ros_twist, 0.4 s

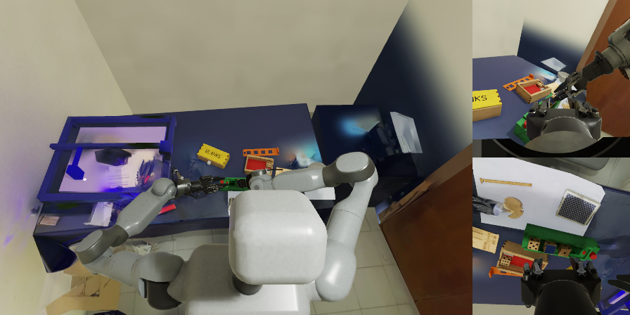R 507 -19 101, 48 17 -86, -28 96 3, 64. L 473 81 158, 30 -90 -31, -85 -40 35, 45. Camera -87 24 1347, 50 0 -86, -1 -100 -1

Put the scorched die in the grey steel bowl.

right_twist: {linear: {x: 0.006, y: 0.011, z: -0.010}, angular: {x: 0.23, y: -0.21, z: 1.15}}
right_gripper: {position: 0.074}
left_twist: {linear: {x: 0.017, y: -0.061, z: -0.045}, angular: {x: 0.63, y: 0.38, z: 0.82}}
left_gripper: {position: 0.039}
